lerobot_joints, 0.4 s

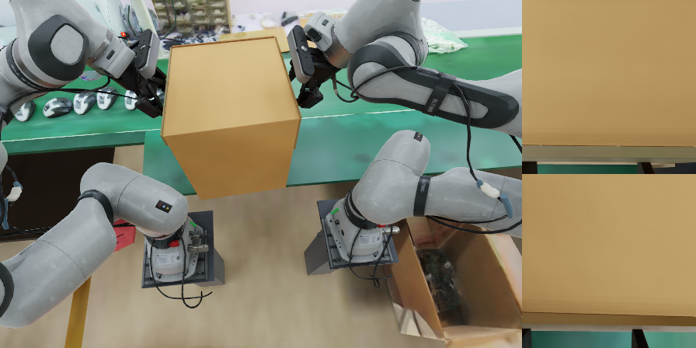R joints 51 -66 -21 -164 -5 125 -60, 265 -92 366, 16 46 -87, 97 10 23, 72. L joints -29 -63 30 -156 -2 101 78, 259 233 358, -5 -48 -88, -100 4 3, 72. Camera -259 38 965, 43 -4 -90, -9 -100 0
{"right_j1.pos": 51.0, "right_j2.pos": -65.6, "right_j3.pos": -21.0, "right_j4.pos": -163.9, "right_j5.pos": -4.9, "right_j6.pos": 124.6, "right_j7.pos": -60.0, "right_grip.pos": 80, "left_j1.pos": -29.2, "left_j2.pos": -63.1, "left_j3.pos": 30.3, "left_j4.pos": -156.3, "left_j5.pos": -1.7, "left_j6.pos": 100.9, "left_j7.pos": 78.3, "left_grip.pos": 81}

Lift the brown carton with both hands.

{"right_j1.pos": 55.9, "right_j2.pos": -62.1, "right_j3.pos": -19.5, "right_j4.pos": -155.4, "right_j5.pos": -1.3, "right_j6.pos": 123.2, "right_j7.pos": -58.1, "right_grip.pos": 80, "left_j1.pos": -35.0, "left_j2.pos": -59.1, "left_j3.pos": 26.9, "left_j4.pos": -147.9, "left_j5.pos": -9.0, "left_j6.pos": 98.4, "left_j7.pos": 73.9, "left_grip.pos": 81}
